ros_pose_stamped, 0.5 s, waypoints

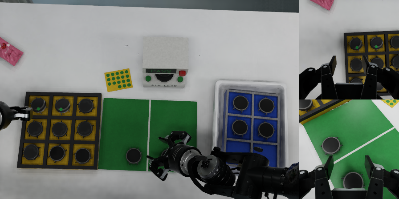R 317 -8 63, 29 53 -80, 87 -49 -1, 59. L 390 383 125, 37 0 -93, 0 -100 0, 57. Camera 155 0 1101, 28 2 -96, 7 -100 0
right_pose: {position: {x: 0.3169, y: -0.0079, z: 0.0635}, orientation: {x: -0.820, y: -0.476, z: -0.271, w: 0.165}}
right_gripper: {position: 0.0594}
left_pose: {position: {x: 0.3904, y: 0.3832, z: 0.1255}, orientation: {x: 0.982, y: 0.000, z: 0.191, w: 0.001}}
left_gripper: {position: 0.0571}

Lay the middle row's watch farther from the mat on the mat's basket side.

right_pose: {position: {x: 0.3668, y: -0.1918, z: 0.1028}, orientation: {x: -0.880, y: -0.396, z: -0.237, w: 0.113}}
right_gripper: {position: 0.0643}
left_pose: {position: {x: 0.3904, y: 0.3831, z: 0.1255}, orientation: {x: 0.982, y: -0.001, z: 0.191, w: 0.001}}
left_gripper: {position: 0.0572}
